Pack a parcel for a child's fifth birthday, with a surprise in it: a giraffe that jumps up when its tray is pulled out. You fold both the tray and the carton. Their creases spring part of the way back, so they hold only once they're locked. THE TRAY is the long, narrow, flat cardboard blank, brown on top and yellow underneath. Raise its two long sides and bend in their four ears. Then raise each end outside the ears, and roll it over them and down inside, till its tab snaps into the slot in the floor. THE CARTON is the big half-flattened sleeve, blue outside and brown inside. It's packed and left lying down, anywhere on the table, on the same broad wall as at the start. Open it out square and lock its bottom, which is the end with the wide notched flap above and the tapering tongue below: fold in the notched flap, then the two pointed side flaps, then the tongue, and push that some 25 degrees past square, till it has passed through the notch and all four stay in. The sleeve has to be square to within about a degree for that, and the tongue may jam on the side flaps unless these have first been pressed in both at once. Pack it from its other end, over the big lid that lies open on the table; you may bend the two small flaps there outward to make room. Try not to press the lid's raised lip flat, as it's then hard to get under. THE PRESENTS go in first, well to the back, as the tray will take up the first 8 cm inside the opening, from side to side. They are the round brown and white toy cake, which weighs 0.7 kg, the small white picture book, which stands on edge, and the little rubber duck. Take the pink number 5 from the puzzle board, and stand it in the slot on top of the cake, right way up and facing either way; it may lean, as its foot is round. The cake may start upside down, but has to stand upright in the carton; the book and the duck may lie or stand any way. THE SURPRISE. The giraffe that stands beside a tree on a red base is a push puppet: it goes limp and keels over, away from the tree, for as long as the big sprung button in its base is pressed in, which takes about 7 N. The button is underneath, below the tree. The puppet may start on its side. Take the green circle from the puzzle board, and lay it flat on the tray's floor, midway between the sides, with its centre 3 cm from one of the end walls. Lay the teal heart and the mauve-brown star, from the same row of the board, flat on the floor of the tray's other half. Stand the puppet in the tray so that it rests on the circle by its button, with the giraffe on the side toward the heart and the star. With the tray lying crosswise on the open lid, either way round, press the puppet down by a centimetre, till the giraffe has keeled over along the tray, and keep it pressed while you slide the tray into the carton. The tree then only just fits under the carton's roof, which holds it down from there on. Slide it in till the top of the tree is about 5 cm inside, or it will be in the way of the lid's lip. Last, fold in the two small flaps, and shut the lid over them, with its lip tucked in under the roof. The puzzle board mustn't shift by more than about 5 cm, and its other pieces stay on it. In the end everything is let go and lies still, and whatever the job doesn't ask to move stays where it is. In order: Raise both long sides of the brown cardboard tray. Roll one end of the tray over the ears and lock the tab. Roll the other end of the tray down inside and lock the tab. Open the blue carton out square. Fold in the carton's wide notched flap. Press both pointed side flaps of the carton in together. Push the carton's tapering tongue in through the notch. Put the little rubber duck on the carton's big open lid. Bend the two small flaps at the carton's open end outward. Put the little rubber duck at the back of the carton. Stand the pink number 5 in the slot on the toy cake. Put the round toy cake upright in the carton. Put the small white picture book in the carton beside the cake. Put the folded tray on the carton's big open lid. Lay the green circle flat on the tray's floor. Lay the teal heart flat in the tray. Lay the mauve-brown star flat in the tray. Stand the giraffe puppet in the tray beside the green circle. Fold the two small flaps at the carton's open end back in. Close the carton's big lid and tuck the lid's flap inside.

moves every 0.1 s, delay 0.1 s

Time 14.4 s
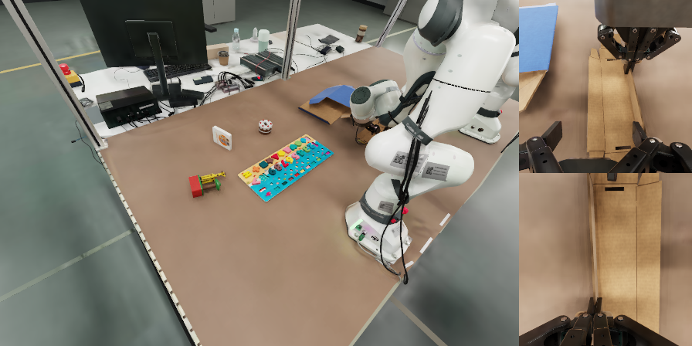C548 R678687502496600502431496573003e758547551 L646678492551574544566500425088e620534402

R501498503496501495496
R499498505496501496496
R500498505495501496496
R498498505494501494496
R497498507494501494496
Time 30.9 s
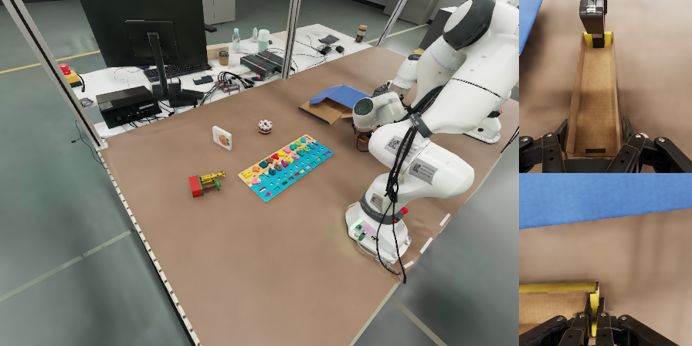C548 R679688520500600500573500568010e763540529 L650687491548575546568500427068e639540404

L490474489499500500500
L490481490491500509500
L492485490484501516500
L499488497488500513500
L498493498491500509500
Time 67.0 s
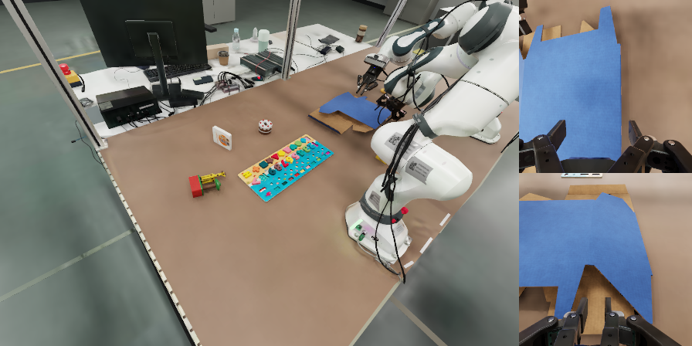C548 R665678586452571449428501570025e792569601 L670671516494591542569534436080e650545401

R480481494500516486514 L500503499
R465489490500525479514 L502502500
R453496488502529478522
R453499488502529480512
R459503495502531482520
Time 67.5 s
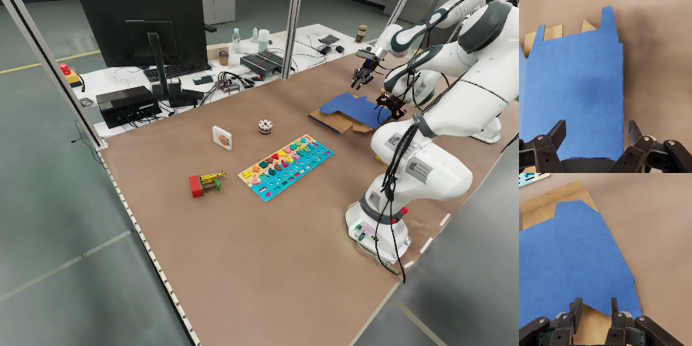C548 R650671582458585467462517591043e776556584 L670671516494591541569534436080e649544401

R460504496503532483513
R457501492504533485520
R458500492505532487513
R476501498504520492510
R475504499505521494514
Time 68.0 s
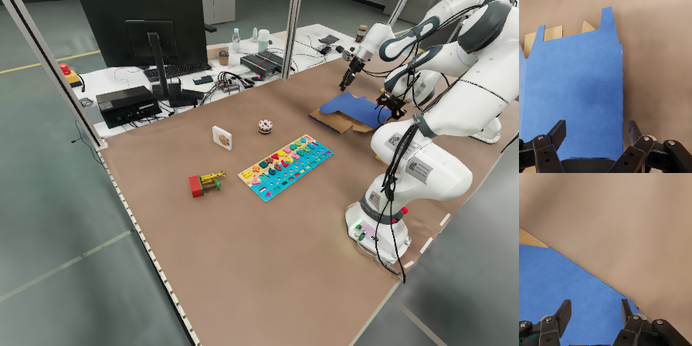C548 R629671578469595493520514597068e753558560 L670671516494591541569534436080e649544401

R471504499504530494510
R459510492508535493510
R458517486509535494500
R479514502506520497500
R494505508501505499500
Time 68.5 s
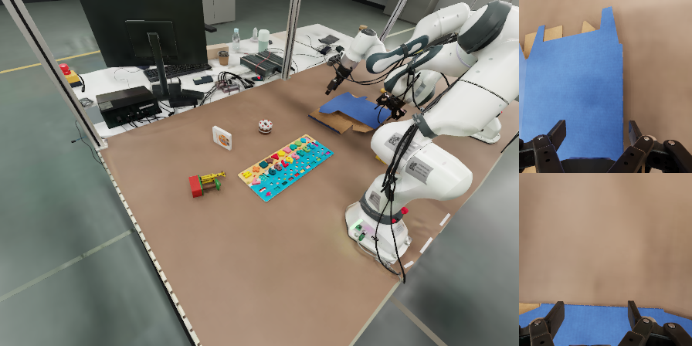C548 R613677573480596517566500575080e739572544 L670671516494591541569534436080e649544401

R505496508
R504496501
R502502494
R503502498
R503500502
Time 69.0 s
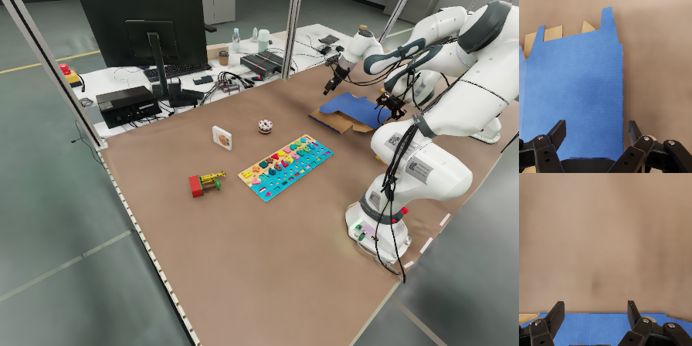C548 R612677575481596518568500574080e737576543 L670671516494591541569534436080e649544401

R502500500
R502500499
R502500500
R502500500
R502500500
R502500500
R502500500
R502500499
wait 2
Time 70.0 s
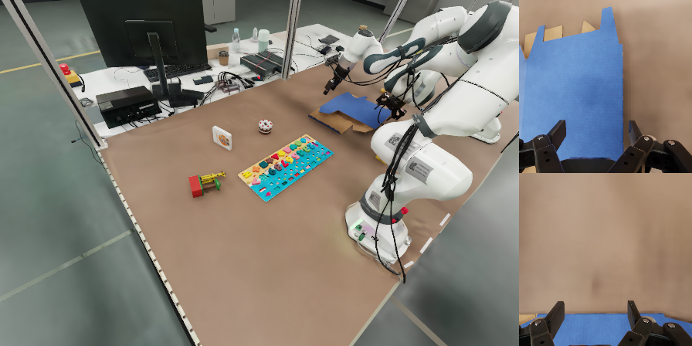C548 R613677575481597518568500573079e737575544 L670671516494591541569534436080e649544401

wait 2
R507511495 L499509500
R512523490 L499517499
R514529487 L499522500
R511524489 L501517500
R508514494 L501510500
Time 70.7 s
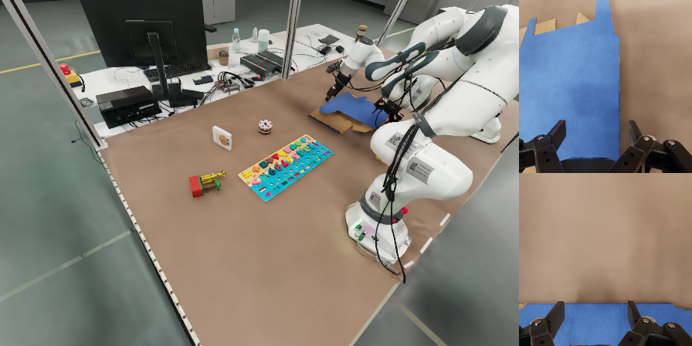C548 R618687571481597517568500573079e738575543 L669678516494591541569534436080e651547404

R503508499 L499506501
R499506503 L498505501
R495505505 L498504502
R493506506 L499503502
R493506507 L499501502
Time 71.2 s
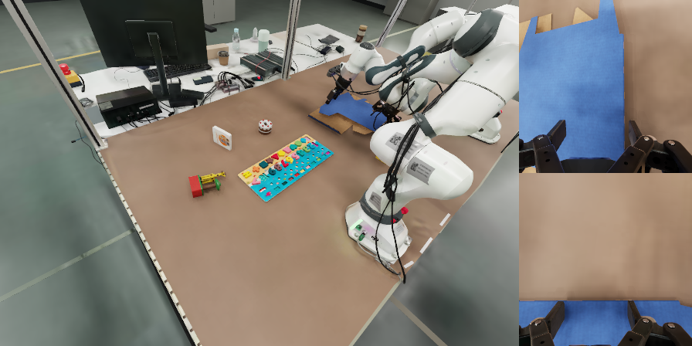C548 R617690571481597517568500573080e737576542 L669681516494591541569534436080e652549406

R494506506 L498501502
R494507505 L498502501
R495507505 L499502501
R496507503 L500501501
R497507503 L499501502
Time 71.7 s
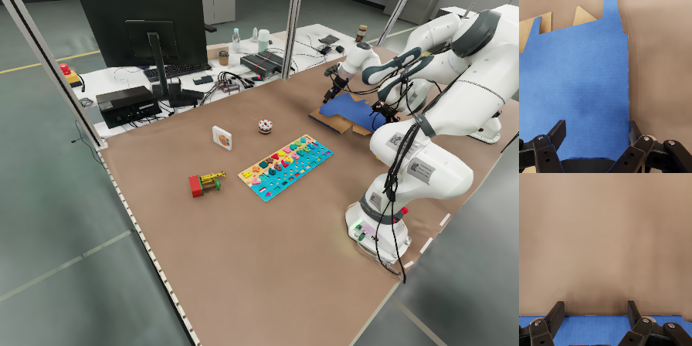C548 R615691574481597517568500573080e736580543 L668682517494591542569534436080e652550407

R496507503 L499501502
R495505503 L499502501
R497505502
R500505500
R500505500
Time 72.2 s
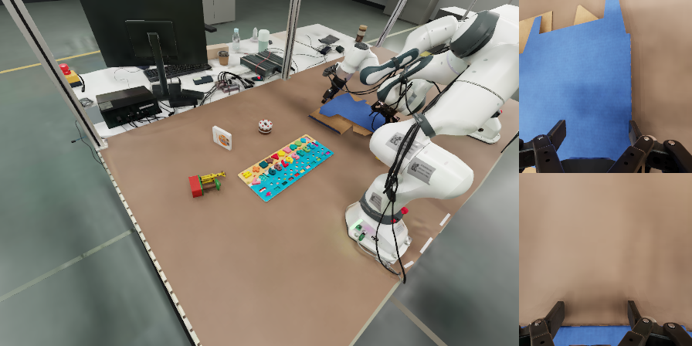C548 R614691575481597517568500573080e735582544 L668682517494591541569534436080e651550407

R500505500
R500505500
R500505500
R500505500
R500505500
R500505500
R500505500
R500505500
R500505500
R500505500
R500503500 L502499498
R500502500 L504499496
R500501500 L505499495
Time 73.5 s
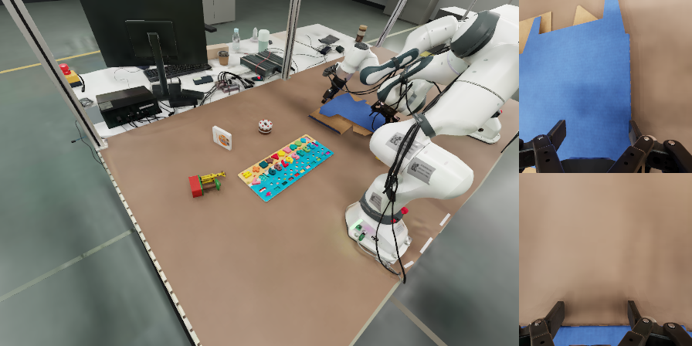C548 R614691575481597517568500573080e735582544 L669682517494591541568534435080e652550407

L504498494
L504498495
L504498495
L503499497
hold
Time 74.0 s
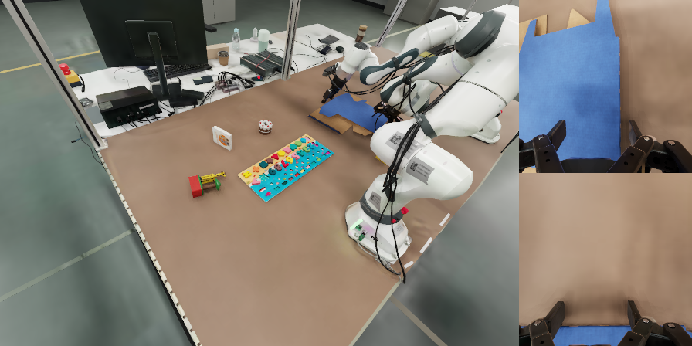C548 R614691575481597517568500573080e735582544 L671682515494591542569534436080e653549405

hold
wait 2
R501501499 L499506500
R502500498 L498511501
R503500497 L498514503
R504500497 L498512505
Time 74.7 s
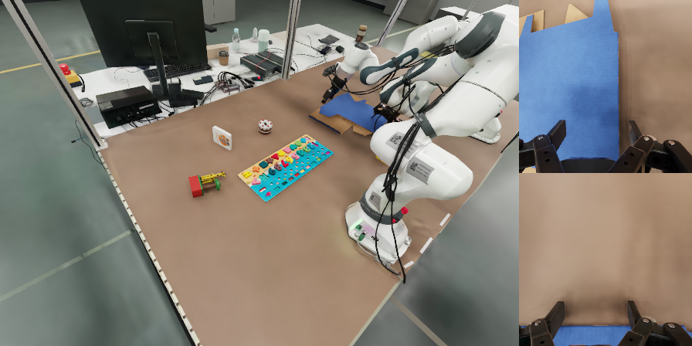C548 R614691575481597517568500573080e735582544 L670685514494591541569534436080e653550406

R503500497 L498506506
R502500498 L496503507
R501500498 L495501508
R501500498 L495502508
L497498506
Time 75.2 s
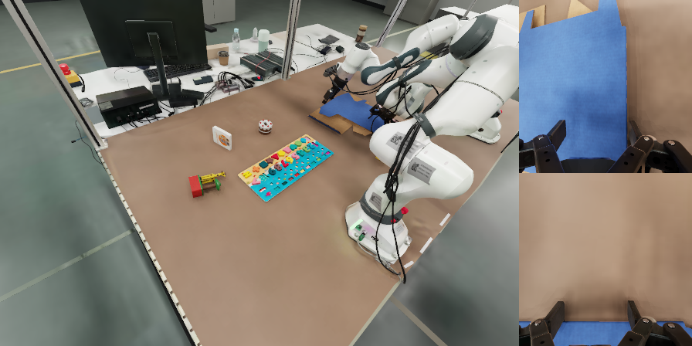C548 R615691574481597517568500573080e736581544 L667686517494591541569534436080e653552408

L499494504
L498491503
L497490503
L495489504
L493487505
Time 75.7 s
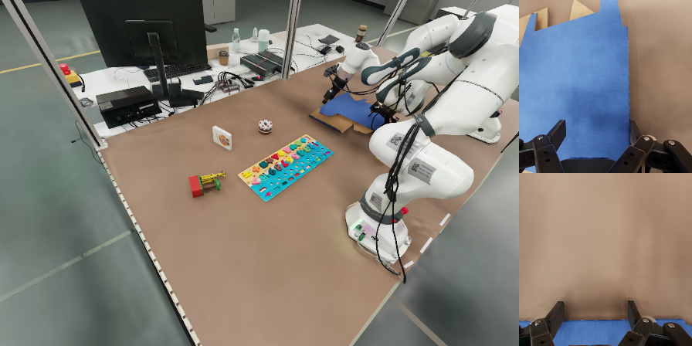C548 R615691574481597517568500573080e736581544 L668683518494591541569533436080e651550408

L491483507
L489482508
L487483510
R501501498499501498500 L485484512
R502501498 L486491510
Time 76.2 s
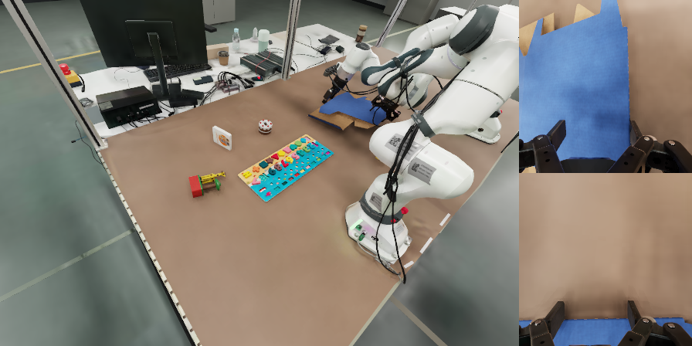C548 R614691575481596518568500573080e736581544 L666675519495591541569533435080e648546406

R502502496 L486491510
R502503496498500498500 L491492507
R502503497 L495490506
R502503497 L495494505
R501503498498500499500 L495496504499501500500
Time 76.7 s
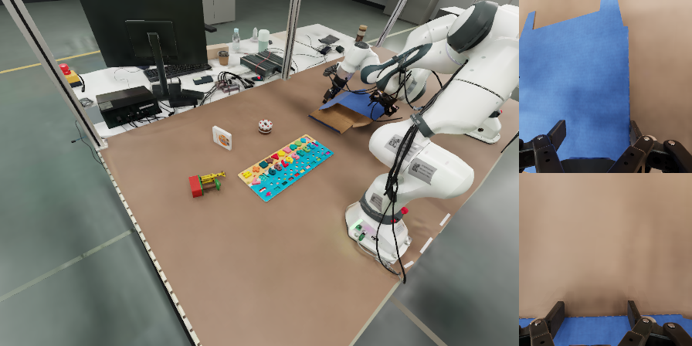C548 R615690574483597517569499572080e735581544 L662670522494591541569533436080e645544405

R502504497 L495495504
R503504496497500498500 L494493505
R503504496497500497500 L495493504499500499500
R503504496497500497500 L496495503
R501504497 L496496503
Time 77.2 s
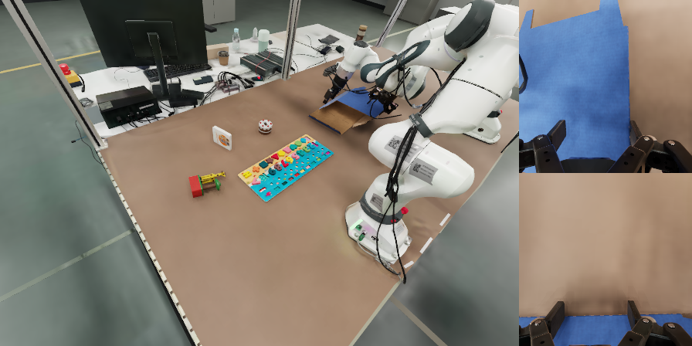C548 R616690573486598514569500572080e735581544 L661668523495592540569532435080e643543405

R501504498 L497498503
R501504498 L499501502
R501504498 L499501502
R501504498 L499500502
R501504499 L499500502
R501504499 L499500502
R501504499 L498500502
R501504499 L498500502
R501504499 L499500502
R501504499 L499500502
R501504499 L499501502
R501504499 L499501502
R501504499 L499500502
R500504500498500499500 L499500502
R499504501497499497500 L499500502
R497503503497499497500 L499500502
